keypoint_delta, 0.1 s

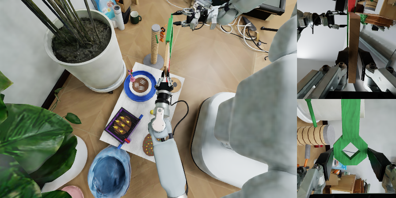R 149 584 685, -97 21 12, -19 -97 13, 54. L 89 561 325, 14 4 99, -97 20 13, 12. Camera 1068, 0 96 29, 100 0 0

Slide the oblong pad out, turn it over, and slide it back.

R499499500493460504509540494 L498485503514509498490514501
